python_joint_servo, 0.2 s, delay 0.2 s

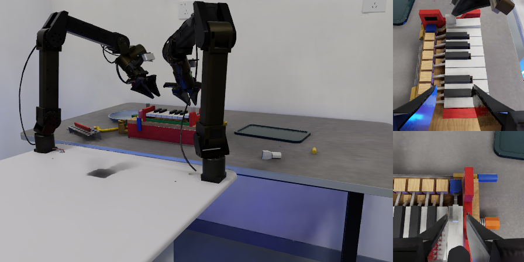R joints 47 85 68 -48 25 41, 294 -104 147, 54 -1 -84, -1 -100 1, 19. L joints -22 96 78 -50 41 61, 303 57 164, -2 -71 -71, -100 2 1, 40. Camera -817 -631 371, 88 40 -26, 41 -91 -1
right.servo_j([0.827, 1.479, 1.192, -0.834, 0.433, 0.714])
right.gripper.move(0.019)
left.servo_j([-0.388, 1.682, 1.369, -0.879, 0.710, 1.056])
left.gripper.move(0.040)

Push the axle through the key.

right.servo_j([0.656, 1.383, 1.157, -0.927, 0.314, 0.551])
right.gripper.move(0.022)
left.servo_j([-0.434, 1.704, 1.386, -0.832, 0.689, 0.990])
